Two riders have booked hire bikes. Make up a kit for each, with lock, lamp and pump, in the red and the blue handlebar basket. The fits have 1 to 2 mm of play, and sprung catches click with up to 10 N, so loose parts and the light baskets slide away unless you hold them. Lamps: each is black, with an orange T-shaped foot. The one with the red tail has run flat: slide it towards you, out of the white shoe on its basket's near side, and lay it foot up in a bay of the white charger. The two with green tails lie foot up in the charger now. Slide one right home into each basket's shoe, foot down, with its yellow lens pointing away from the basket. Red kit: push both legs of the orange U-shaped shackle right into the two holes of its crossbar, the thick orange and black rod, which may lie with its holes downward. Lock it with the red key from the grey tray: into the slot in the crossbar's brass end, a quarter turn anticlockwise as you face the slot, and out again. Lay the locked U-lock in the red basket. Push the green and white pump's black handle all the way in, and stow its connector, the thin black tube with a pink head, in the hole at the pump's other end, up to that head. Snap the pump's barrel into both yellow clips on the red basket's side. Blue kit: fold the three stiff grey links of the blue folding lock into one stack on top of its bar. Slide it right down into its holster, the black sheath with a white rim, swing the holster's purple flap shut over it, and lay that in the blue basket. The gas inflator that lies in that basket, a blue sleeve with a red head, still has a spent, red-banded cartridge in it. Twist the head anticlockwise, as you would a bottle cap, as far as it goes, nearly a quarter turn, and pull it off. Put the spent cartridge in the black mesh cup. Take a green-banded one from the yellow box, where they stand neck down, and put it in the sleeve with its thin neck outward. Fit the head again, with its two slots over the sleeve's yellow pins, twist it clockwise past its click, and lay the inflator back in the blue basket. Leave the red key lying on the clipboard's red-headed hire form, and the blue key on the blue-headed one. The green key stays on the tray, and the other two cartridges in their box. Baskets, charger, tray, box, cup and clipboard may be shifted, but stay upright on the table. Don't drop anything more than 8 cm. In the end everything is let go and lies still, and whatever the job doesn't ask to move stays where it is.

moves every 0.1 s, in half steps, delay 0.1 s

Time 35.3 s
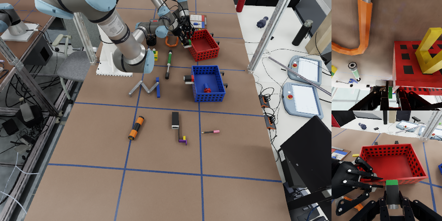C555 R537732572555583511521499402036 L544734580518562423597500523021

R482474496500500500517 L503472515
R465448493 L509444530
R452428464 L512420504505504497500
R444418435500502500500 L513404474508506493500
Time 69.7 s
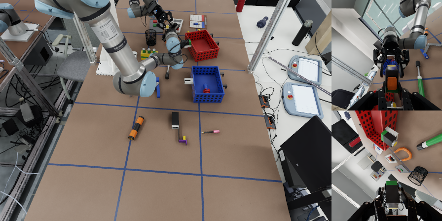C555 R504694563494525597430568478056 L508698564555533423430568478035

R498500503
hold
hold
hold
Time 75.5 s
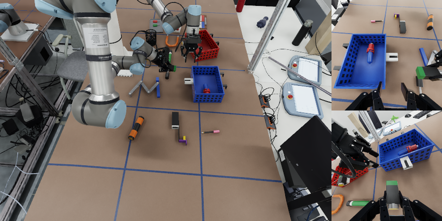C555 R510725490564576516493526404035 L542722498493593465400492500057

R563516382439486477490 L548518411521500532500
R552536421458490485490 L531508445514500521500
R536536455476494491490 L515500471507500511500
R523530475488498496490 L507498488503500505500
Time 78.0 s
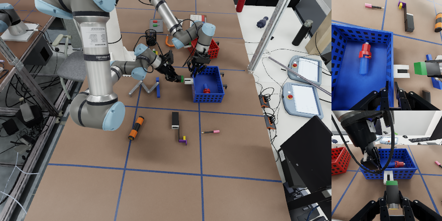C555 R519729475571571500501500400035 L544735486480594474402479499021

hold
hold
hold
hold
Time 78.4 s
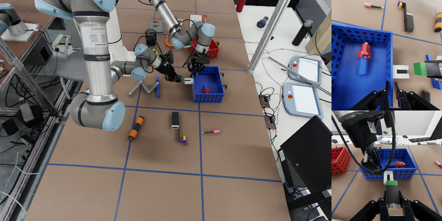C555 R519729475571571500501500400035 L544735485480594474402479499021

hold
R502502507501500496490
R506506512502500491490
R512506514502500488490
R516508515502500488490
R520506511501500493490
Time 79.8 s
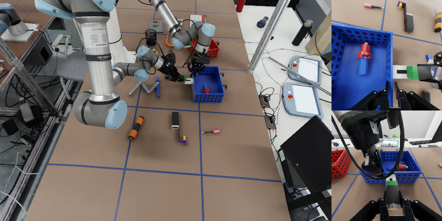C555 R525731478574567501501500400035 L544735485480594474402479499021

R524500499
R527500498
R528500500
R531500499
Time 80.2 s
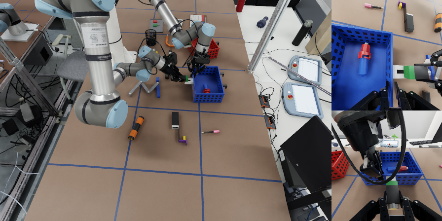C555 R527731478574567501501500400035 L544735485480594474402479499021

R533500501
R534500499
R534500499
R534498499
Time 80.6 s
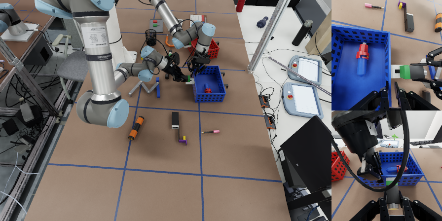C555 R531731478574567501501500400035 L545735485480594474402479499021

R531498499
R528498500
R527498498
R521500499
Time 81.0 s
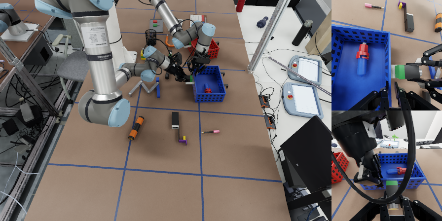C555 R534731478574567501501500400035 L545735485480594474402479499021

R516500500
R510500500
R506500499
hold
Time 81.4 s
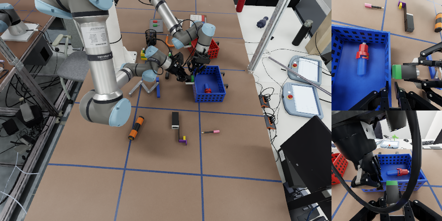C555 R536731478574567501501500400035 L544735485480594474402479499021

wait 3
R503500500
R504500501
R506500499
R507500501
R506498499
R506498499
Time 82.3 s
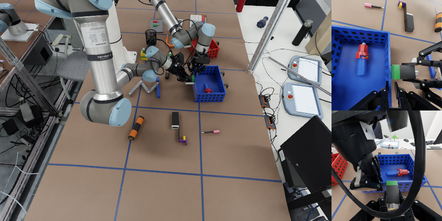C555 R537731478574567501501500400035 L544735485480594474402479499021

R500500500
hold
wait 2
R500500500500500500519
R500500500500500500519
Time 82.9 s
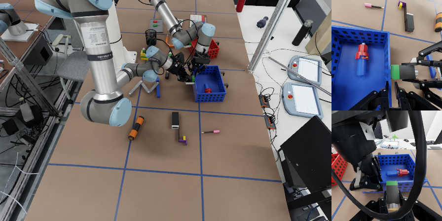C555 R537731478574567501501500400035 L544735485480595474402479499021

R500500500500500500519
R500500500500500500519
R500500500500500500518
hold
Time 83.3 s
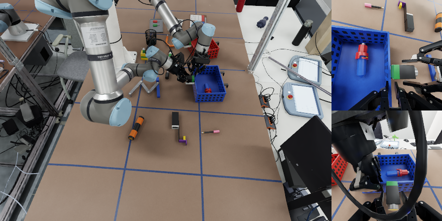C555 R537731478574567501501500400054 L544735485480594474402479499021

hold
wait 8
R473476499 L511468506
R447454499 L521436509
R445436476512520502500 L516422528503476502500
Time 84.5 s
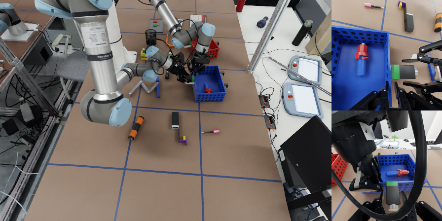C555 R535729477574567501501500400054 L545732485480594474402479499021

R451428456524538501500 L511418544505454507500
R480438428537562501500 L493438561508428509500
R507450411547578502500 L474458571511410512500
R528460397554588502500 L465474577511398512500
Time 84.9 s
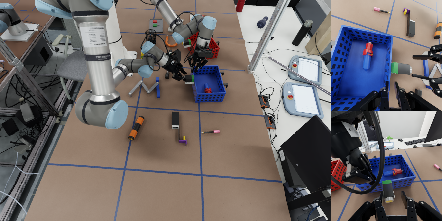C555 R531722472573568495484511402054 L545725490482595473405476479021

R543468388557594502500 L457486580513392513500
R550472386559598503500 L448494579512390514500
R554474384560598502500 L445496579512388514500
R554476384560600502500 L445498579512388514500
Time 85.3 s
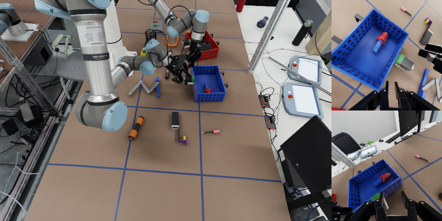C555 R536719459568572484448532421054 L540723500490595472425474439021

R555476386560600502500 L445498579512388514500
R555482386560600502500 L445502579513388513500
R555488386560600502500 L447504580513388513500
R555498386559600503500 L447508580513388513500
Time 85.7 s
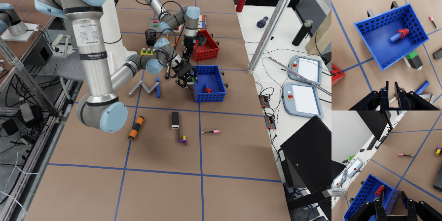C555 R543716445559577476422547459054 L533724509497597474463475410021

R555506386560600505500 L447512580513388513500
R554516387560600505500 L447516580513388513500
R554524387562600503500 L445520579512388514500
R554534387560600502500 L445524579512388514500
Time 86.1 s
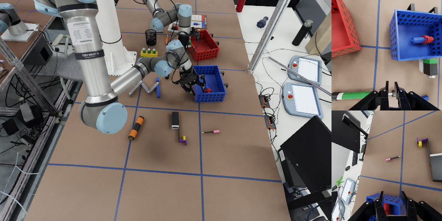C555 R550718430545586475414549512054 L526726520503598480515480403021

R554542387560600502500 L445526579512388514500
R556550388560600502500 L445530579513388513500
R556554388560600502500 L445532579513388513500
R556558388562600503500 L444534580513388513500
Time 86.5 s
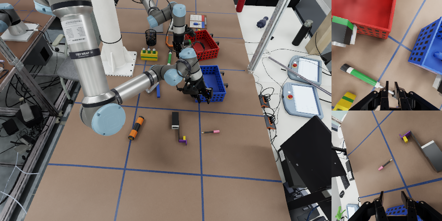C555 R557724416535592481428540557054 L519729529505599488559487420021

R556558388562600503500 L444534580513390513500
R556558388560598505500 L444534580513390513500
R556558388560598505500 L445534579513390513500
R553554394556594504500 L449532574513394513500
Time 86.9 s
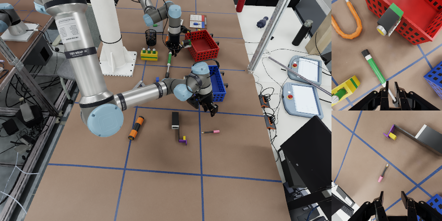C555 R563731404528595490454523586054 L513733538504600494586494449021

R551552400554588502500 L451530571511400512500
R539536426540566501500 L463522553508426509500
R524524450527544501500 L475514534505452507500
R514512473514524501500 L485506519503472502500
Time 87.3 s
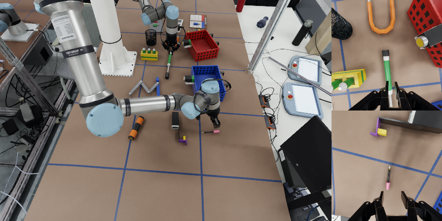C555 R568736394526597501486503599054 L508736545500600500599500484021

R508504486507512501500 L493502509502486501500
R505502494503506500500 L496500505500494500500
R502500497
hold
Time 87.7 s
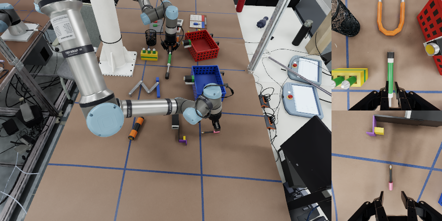C555 R569737392526597502491500600054 L507737546500600500600500490021

hold
hold
hold
hold
R507526501500496500486 L500526497500502500526
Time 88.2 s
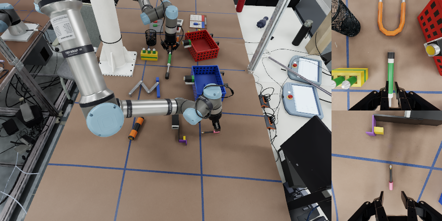C555 R569737392526597502491500600054 L507737547500600500600500491021

R515552504499496502486 L500552500500502500526
R520576503499496502486 L500576500500502500526
R523590506 L499592502500500500526
R521584506500498500495 L500586503502500501519
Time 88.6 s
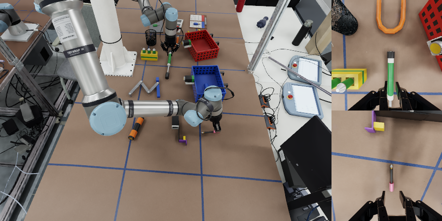C555 R571743392526597502490501599040 L507742546500600500599500489043

R516574505 L500576503
R512552504 L500552503
R506534505 L500532500
R503520502 L500518500
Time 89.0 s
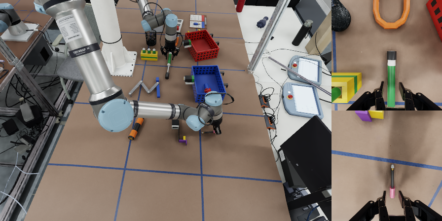C555 R573751392526597502489501599040 L507751547500600500599500489047

R500512503 L500508500
R500506503 L500504500
R498504503
R498504503
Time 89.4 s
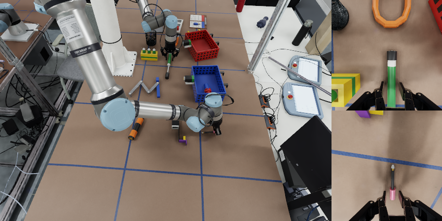C555 R573752392526597502489501599040 L507752547499600500599501489047

hold
hold
hold
hold
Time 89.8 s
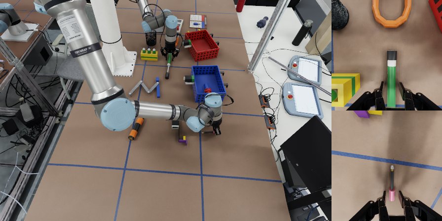C555 R573752393526597502489500599040 L507752546499600500599501490047

hold
R501498498500500500460 L500500500500500500460
R501498498500500500460 L500500500500500500460
R501498498500500500460 L500500500498500499460
hold
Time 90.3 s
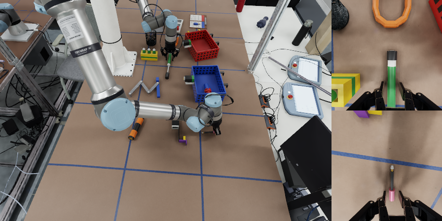C555 R573752393526597502489500599028 L507752547499600500599501490039

R501498498500500500472 L500500500498500499461
R501498498500500500484 L500500500500500500478
R501498498500500500484 L500500500500500500478
R501498498500500500484 L500500500500500500478
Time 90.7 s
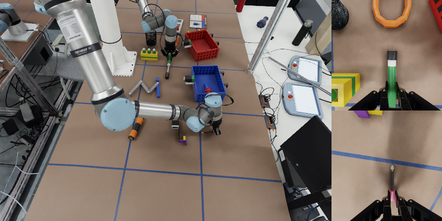C555 R573752392526597502489500599016 L507752546500600500599500490022

R502500501
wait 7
R499472502 L500474500
R499444502 L500448500
R501418521503498500490 L504426485498508496490
R503402538 L509410469495516491490
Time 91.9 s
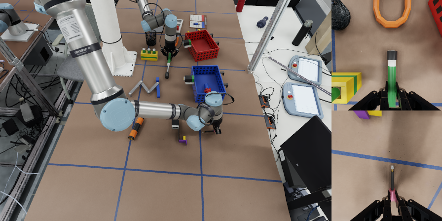C555 R573749393526597502489500599016 L507748546500600500599500489022

R506398589505496497490 L523410426487534477490
R509398633509494495490 L534414387481552467490
R512402668512492492490 L542422354474566456490
R512404694515492491490 L542426332470576451490
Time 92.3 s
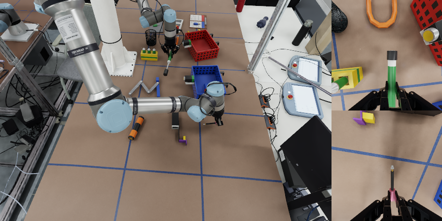C555 R574737404527596505488498599016 L510738537509599494596490475022

R514404710515490491490 L544428320468580447490
R514404713515490491490 L544432316468582447490
R515404716515490491490 L544432316468582444490
R513406718515490491490 L544430313468582444490
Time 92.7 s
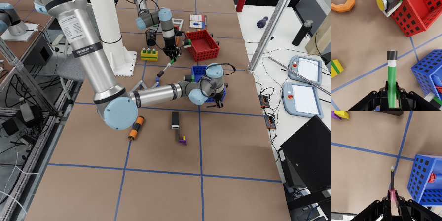C555 R576725429530594512483492598016 L515730515525593474578465448022

R513406718515492491490 L543430314468584444490
R513406718515492491490 L543430314468584444490
R513406718515492491490 L543430314467584445490
R515406716515490491490 L543430314467584445490
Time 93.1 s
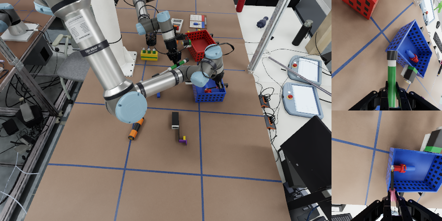C555 R578714455533592519480487597016 L520722493532582452546442432022

R503416689512492492490 L541434333470576451490
R493428663512492492490 L539440352473568453490
R468454610508494493490 L528456394481548467490
R449474564505496497490 L521470432487530477490
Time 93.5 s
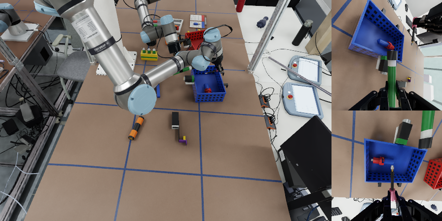C555 R579705477536590525476483596016 L524715473529569433511428431023

R454488532 L514482463493516487490
R463496514 L509490482498508493490
R476500504 L506494492
R489500501 L505496497
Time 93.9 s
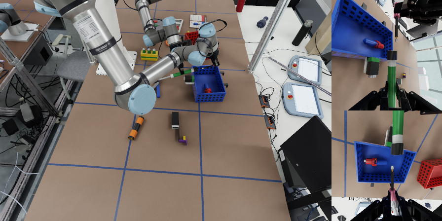C555 R574703481536589527475482595016 L525713469527565429503426433023

R494500501 L504496498
L503498500
hold
R504500498
